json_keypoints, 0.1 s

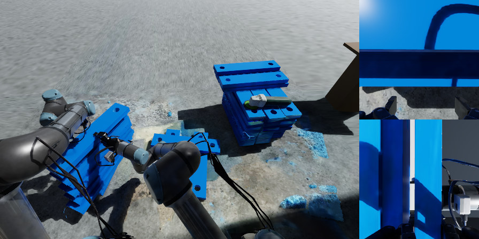R 530 447 373, 48 88 0, 0 0 100, 35. L 599 592 310, 0 0 -100, -88 48 0, 87. Camera -62 -12 1117, 68 0 -73, -3 -100 -2
{"right": {"points": [472.5, 341.8, 373.8, 529.8, 447.1, 345.8, 529.9, 447.3, 400.7]}, "left": {"points": [598.5, 592.7, 430.1, 551.6, 618.2, 310.0, 645.7, 566.8, 310.3]}}

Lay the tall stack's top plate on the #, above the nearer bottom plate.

{"right": {"points": [472.4, 341.8, 376.0, 529.9, 447.2, 366.2, 529.8, 447.2, 386.3]}, "left": {"points": [598.4, 592.7, 430.0, 551.3, 618.2, 310.0, 645.7, 566.6, 310.1]}}
